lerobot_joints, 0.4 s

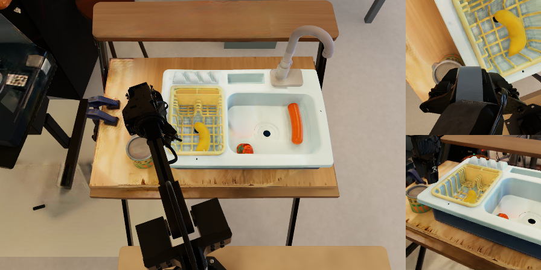R joints 21 2 10 -4 76 43, 299 102 88, 1 -7 -100, -38 -92 6, 44. Camera -5 -2 723, 44 1 -90, 3 -100 0
{"j1.pos": 20.9, "j2.pos": 1.8, "j3.pos": 9.8, "j4.pos": -4.3, "j5.pos": 76.2, "j6.pos": 43.1, "grip.pos": 87}

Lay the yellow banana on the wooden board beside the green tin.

{"j1.pos": 16.6, "j2.pos": 1.7, "j3.pos": 8.3, "j4.pos": -6.2, "j5.pos": 76.2, "j6.pos": 22.8, "grip.pos": 89}
